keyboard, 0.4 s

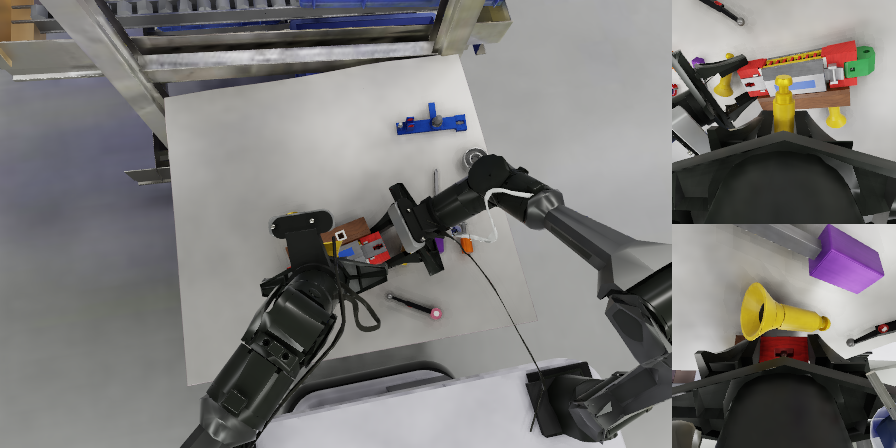R 89 728 166, -66 70 -28, 38 -1 -93, 50. L 0 601 108, 17 90 41, -97 23 -9, 17. Camera 750, 1 96 27, 100 -1 0

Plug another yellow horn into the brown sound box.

R> x42 L> a11 f10 w53 k3 q6 l3 x17
